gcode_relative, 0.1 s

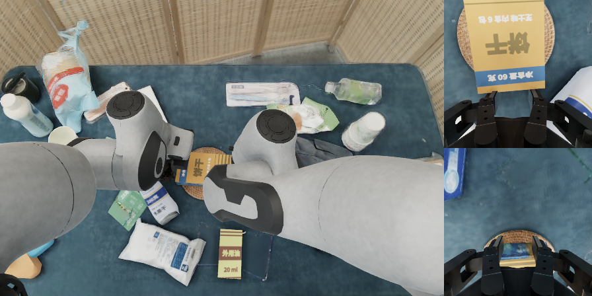R 424 -119 66, 4 13 -99, -97 26 -1, 40. L 456 52 51, -6 -13 -99, -97 26 2, 40. Camera 204 -43 858, 34 -5 -94, -8 -100 2

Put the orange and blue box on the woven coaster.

T1 G91 G1 X-0.2 Y0.0 Z-2.5 A0.0 B0.0 C0.0 S39.6
T2 G91 G1 X0.3 Y0.3 Z-2.2 A0.0 B0.0 C0.0 S40.1
